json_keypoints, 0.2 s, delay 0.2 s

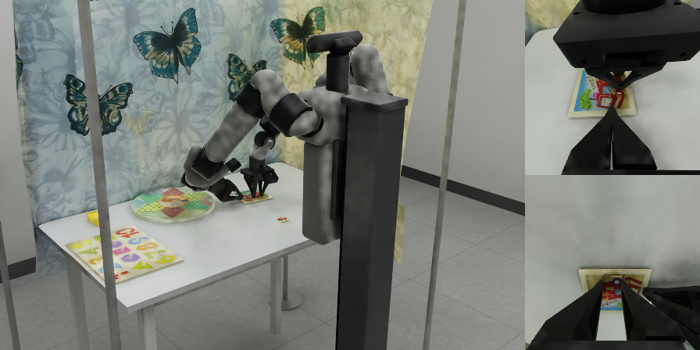R 435 -97 20, 0 0 -100, 18 98 0, 27. L 461 -40 16, -14 -82 -55, -98 21 -6, 0. Camera -1113 1165 818, 72 -60 -34, -64 -77 0
{"right": {"points": [435.1, -97.3, 140.3, 430.8, -120.3, 20.2, 439.1, -73.7, 20.3]}, "left": {"points": [477.9, 58.3, 82.3, 451.0, -38.3, 15.7, 470.5, -42.5, 16.9]}}

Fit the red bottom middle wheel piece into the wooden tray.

{"right": {"points": [434.9, -95.6, 136.2, 429.5, -125.0, 16.1, 440.0, -65.6, 16.3]}, "left": {"points": [468.6, 64.6, 64.5, 440.0, -29.7, -4.6, 459.6, -33.8, -4.3]}}
